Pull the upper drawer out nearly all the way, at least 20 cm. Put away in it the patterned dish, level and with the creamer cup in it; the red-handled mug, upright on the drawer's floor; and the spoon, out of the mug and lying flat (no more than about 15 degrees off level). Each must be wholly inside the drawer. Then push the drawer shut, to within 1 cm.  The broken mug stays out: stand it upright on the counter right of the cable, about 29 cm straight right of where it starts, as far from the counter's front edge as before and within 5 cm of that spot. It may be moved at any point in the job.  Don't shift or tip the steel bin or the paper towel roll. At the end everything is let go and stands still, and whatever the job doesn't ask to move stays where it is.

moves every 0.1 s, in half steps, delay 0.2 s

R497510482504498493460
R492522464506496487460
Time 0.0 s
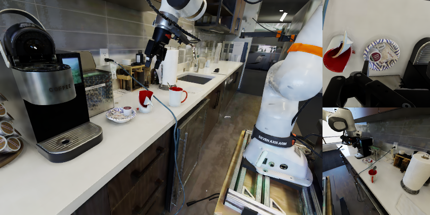C524 R494537426473596488459478411087e615446378

R489536442511494478460
R487544429515494471468
R487548422516494469478
R486546424516494467487
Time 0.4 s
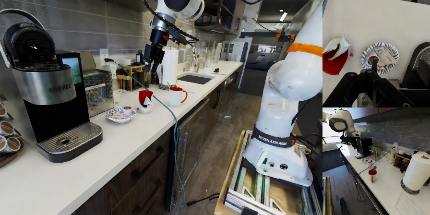C524 R493540421478597491461483410061e613446377

R485542428515494467500
R484540432515494467500
R481540433516496467500
R479542433516496467500
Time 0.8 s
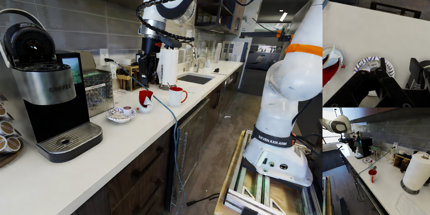C524 R491548408493600498463496407043e606446377

R479544433518496468500
R479544433520494471500
R481544433522494471500
R483544434523494474500
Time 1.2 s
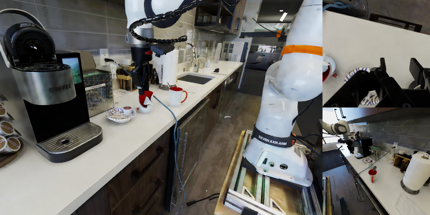C524 R490555396508599507467509406043e597448379

R485544433524494476500
R485544433526494479500
R489546434529494482500
R491548434532494485500
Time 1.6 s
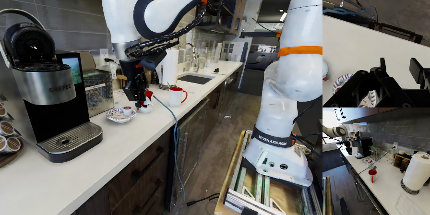C524 R488562385519597518473523406043e586450379

R495550436535492488500
R497550436536492492500
R500552439540490498500
R504552440543490503500
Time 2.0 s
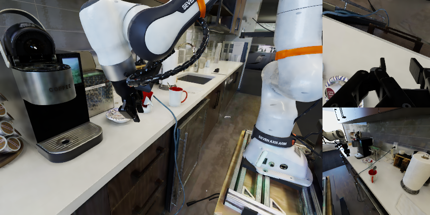C524 R488571374524591533480538410043e576454378

R505556445545490504500
R505560449545490504500
R501566456545490504500
R497572463545492504500
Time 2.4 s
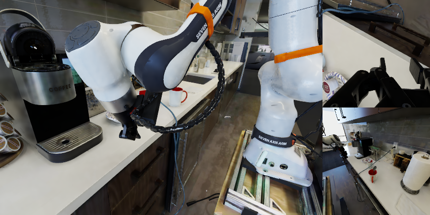C524 R490580364520583552485555418043e567459373

R490578472546494502500
R486582479544496501500
R481586486542498499500
R478586491542500499500
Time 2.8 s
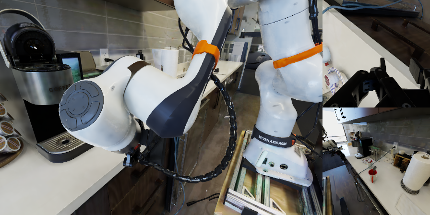C524 R492591358515570569489571430043e557468366

R475586494541500496500
R473588498541502496500
R473588498539502495500
R473584498537502497500
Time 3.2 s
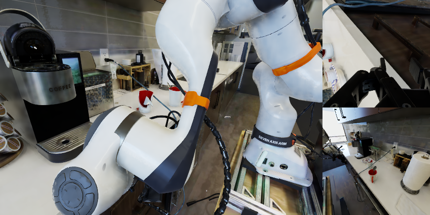C524 R491604356515556582492583445043e547483357

R475560499530502499500
R476550497527502500500
R478540497523502499500
R478534497523502501500
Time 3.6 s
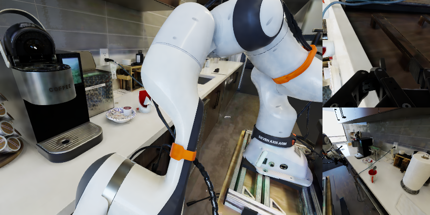C524 R490617357516543589494590458043e540500348

R482530497521500500500
R484520497517500499500
R486516498515500498500
R486510498513500498500
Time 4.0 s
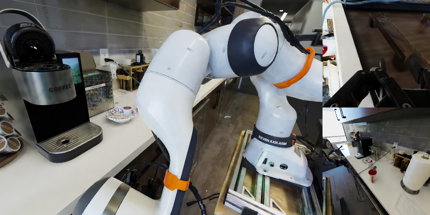C524 R488624356517535592494594465043e539511344

R485508500513500498500
R487508500511498497500
R487510500511498497500
R490510499513498498500
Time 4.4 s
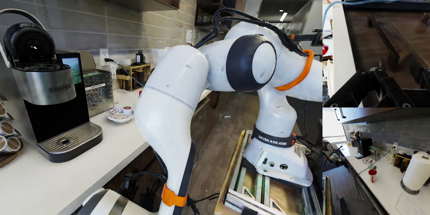C524 R488627356518531593494595469043e539518341

R490504499511498497500
R490498499509498497500
R492492500508498496500
R491488501505498497500
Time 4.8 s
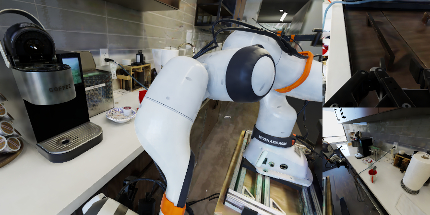C524 R487630356518529594494596472043e539522340

R491488501505498497500
R493488502505498497500
R496490501
R498494499
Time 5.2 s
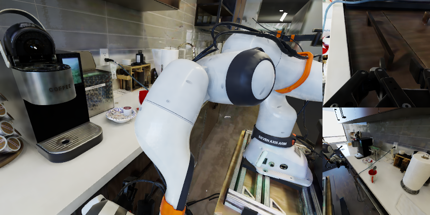C524 R487629356518528594494596473043e539523339

hold
hold
hold
hold
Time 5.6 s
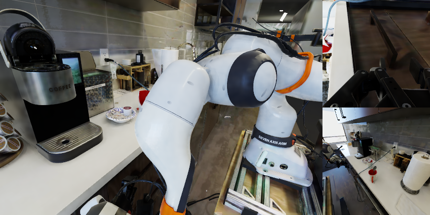C524 R486628356517526595495597475043e539524339

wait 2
R503506516
R505512531
R510518549
R514524561
R513528559
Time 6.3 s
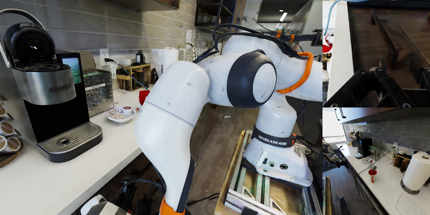C524 R486628358517525595495597476043e539524339

R513524552
R514518542494500505500
R513514533494500505500
R512508521494498505460
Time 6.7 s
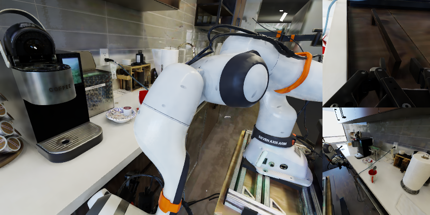C524 R487632366518523596497597477043e538524342

R509504511492498506460
R508502507492498506460
R507500504492500506469
R505504504492500506478
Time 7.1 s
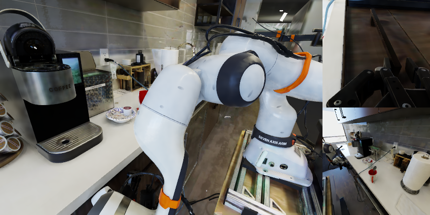C524 R488633369518522596497598478026e537524343

R506510502492500504483
R506510502492500504483
R506510502493500502483
R506510502494500500490
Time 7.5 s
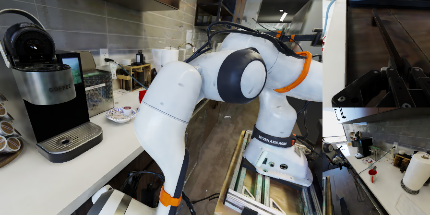C524 R488632369517523596496597478016e537523343

R508508502
R508508502
R508508502
R523508493
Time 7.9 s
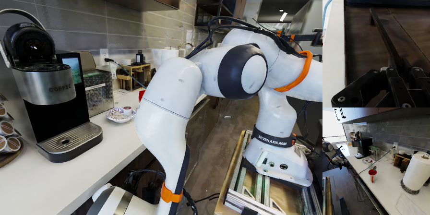C524 R488632369517525595495597476017e537521343

R541508483
R562508469
R583508457
R598508447
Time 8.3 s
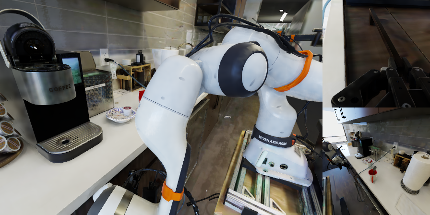C524 R489632369516526595495597475017e537519343

R608508442
R611508440
R609508440
R606508443
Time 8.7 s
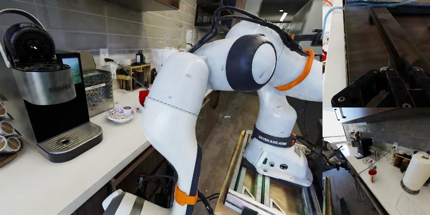C524 R498632363515526595495597475017e539516341

R603508444
R601508446
R601508446
R601508446
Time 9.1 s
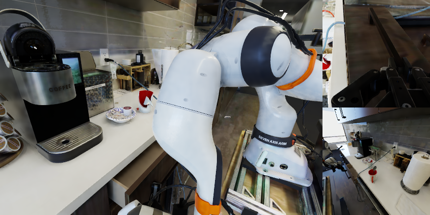C524 R510632356515526595495596474017e541513337

R603508446501506496490
R603506444501506496490
R598506447501506496490
R580506460501506496490
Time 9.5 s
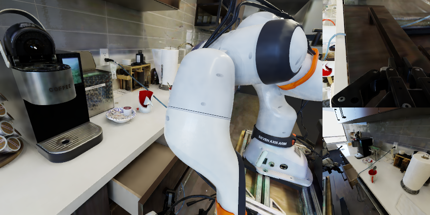C524 R521632349515527595495596474017e544511334

R570506463503504497490
R562506469503504497490
R556506474503504497490
R552506474503504497490
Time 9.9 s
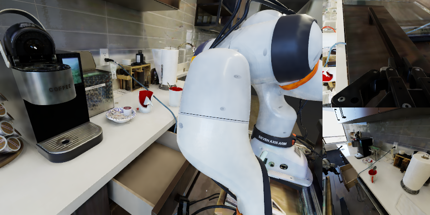C524 R531632343515527595495596473017e546510331

R544506480503506497490
R541506482503506497490
R539506483503506497490
R541506482503506497490
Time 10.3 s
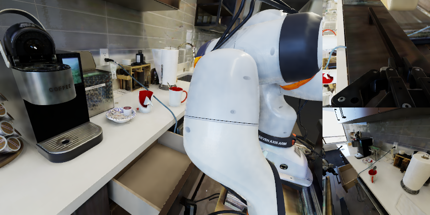C524 R535632340515527595495596473017e547510330

R543506482503506497490
R544506480503506497490
R541506482503506497490
R536506484503506497490
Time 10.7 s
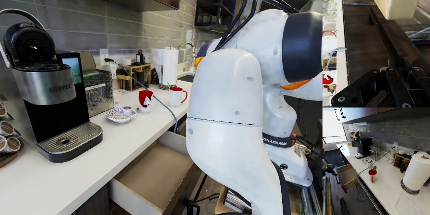C524 R537632339515527595495596473017e548510329

R533506487503506497490
R533506487503506497490
R533506487503506497490
R533506487503506497490
R533506487503506497490
R533506487503506497490
R533506487503506497490
R528506490503506497526
R523504495503506497526
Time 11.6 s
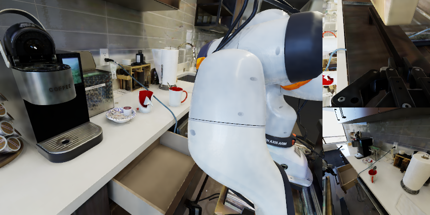C524 R538632339515527595495596473017e548510329

R518504497503506497526
R504498501505502497519
R493486481507502498510
R489478463507502498500
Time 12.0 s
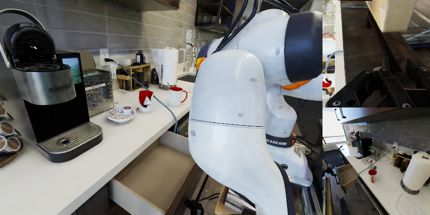C524 R540633339516528595495596472038e548510329

R484456449507502498500
R483436440507502498500
R484394451509500497500
R484362466510500495500
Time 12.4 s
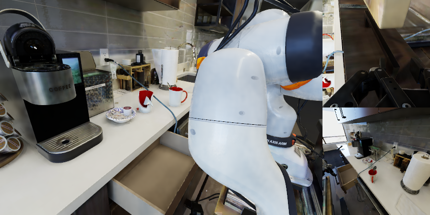C524 R538632336517530594493595471044e548509329

R480340492504502493500
R479330514499504491500
R479350546491508489514
R482372570485510487514
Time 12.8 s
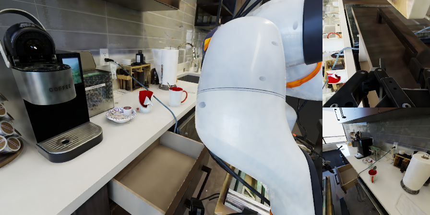C524 R535618331517531594492595470044e551501330

R484404585479512487511
R487430590475514486500
R488442591473514487500
R490448587471512487500
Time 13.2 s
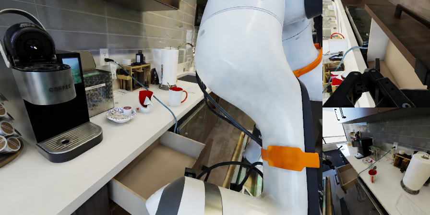C524 R530602339522539590493592462057e553483341

R487448582471512487500
R486446577468510488500
R484444577468510488500
R482444576468510488500
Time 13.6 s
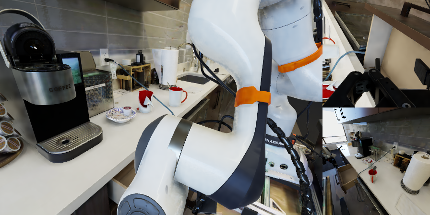C524 R527598354531550581493586449057e557471355

R482444578468510488500
R481446576468510488500
R479448575468510488500
R477448574468510488500
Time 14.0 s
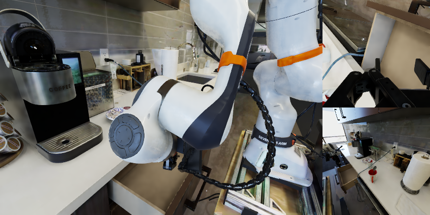C524 R524592366537562569492577436057e565462365

R475450572468510488500
R474450571468510490500
R474452571466510489500
R474452571466510489500
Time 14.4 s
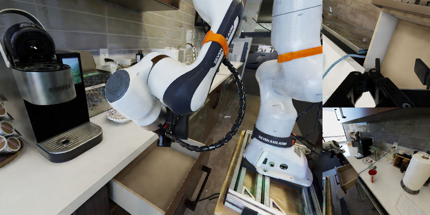C524 R520587380544570556490566426057e572457373

R474452571466510489500
R470452570465510491500
R466452569464510495500
R465452571463508497500
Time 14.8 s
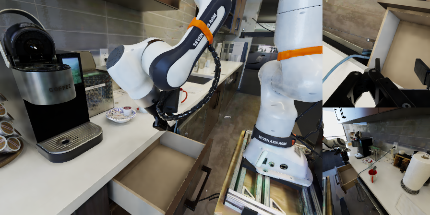C524 R518582393549577541486554417057e577454378

R467452571462508501500
R469452572461508505500
R473454573461506511500
R477454574460506515500
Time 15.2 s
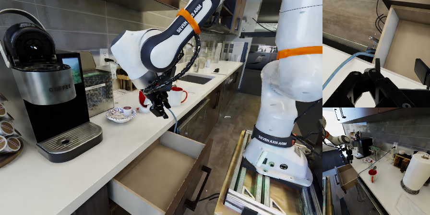C524 R515577405550583525479539410057e580452383

R482456576460506521500
R487456576460506527500
R492460571462504534500
R498464566463504537500
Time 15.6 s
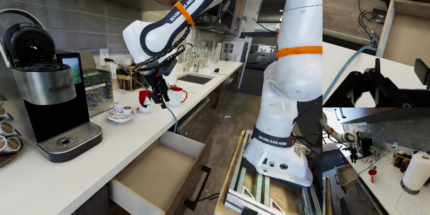C524 R514573419542590506470520407057e585451387

R505468556467502540500
R509470551468502542500
R511474545471502545500
R514474542473500546500
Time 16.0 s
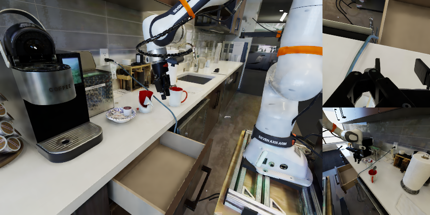C524 R514570431523597488463497407057e593449388

R513476544476500549500
R513476546480500550500
R511476554486498552500
R511476560490498553500
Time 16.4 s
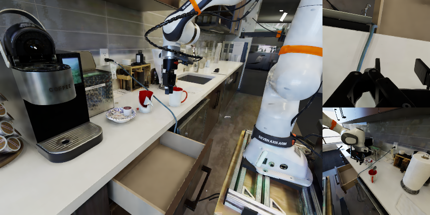C524 R518568441498597476461477411057e601448388

R508476568494498553500
R506476573498498554500
R503478578505496552500
R498478581509496551500
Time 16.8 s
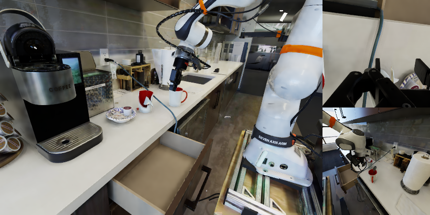C524 R522567452472592473465464414057e606447389

R495478584517496547500
R492480587521496546500
R488484591525496541500
R486488592528494538500
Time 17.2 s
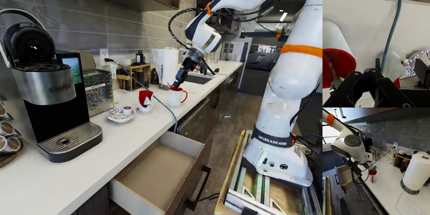C524 R526566465449583479470460413057e609447390

R480490569523492528500
R475490566522492524500
R472486563523492522500
R468484563523492520500
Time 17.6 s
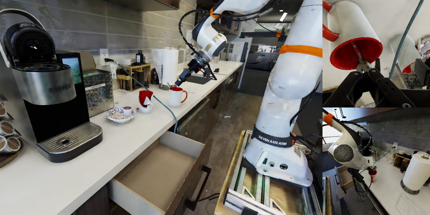C524 R530566476435575490473465410057e608448392

R468482561521492519500
R466482550517490514500
R465482546515490513500
R462480542515490511500
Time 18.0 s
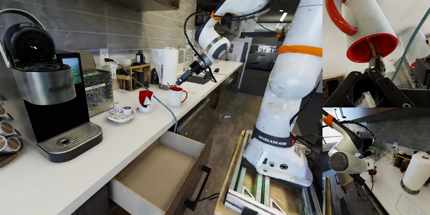C524 R531566481429571498474471408057e607448394

R462478542515490513500
R463478543515490513500
R463478543515490513500
R463478543515490513500
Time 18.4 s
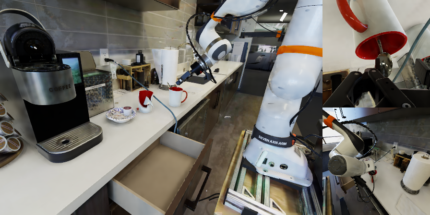C524 R531566485427568502473474407057e605448395

R461478536513490510500
R459478531510488509500
R458476527508488509500
R457476524508488509500
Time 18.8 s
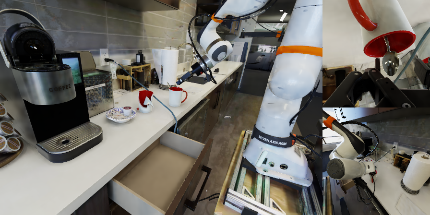C524 R532567487426567505473476407057e604449396

R457474522508488509500
R457474522508486509500
R461476519506488508500
R468482515505490506500
